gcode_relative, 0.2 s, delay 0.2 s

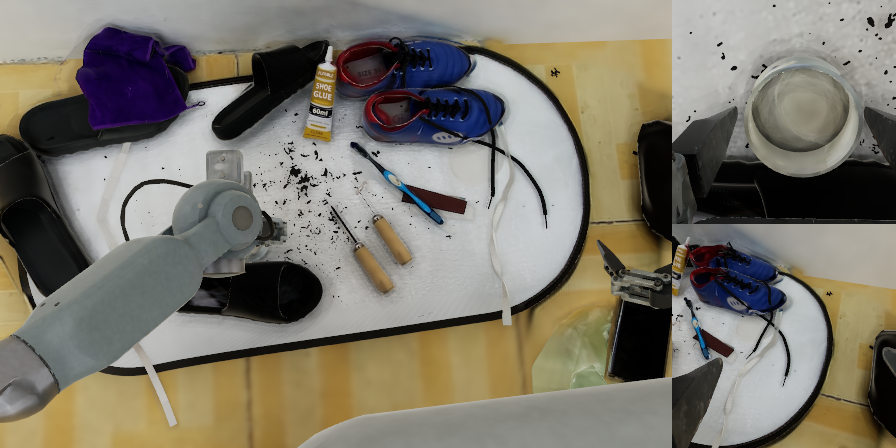R 302 -342 233, 80 19 -57, 24 -97 1, 101. L 399 140 23, 17 -1 -98, -9 -100 0, 80. Camera 104 45 1203, 24 -3 -97, -12 -99 0

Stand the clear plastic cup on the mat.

T2 G91 G1 X-0.1 Y0.4 Z-0.1 A0.1 B0.0 C0.0 S71.2
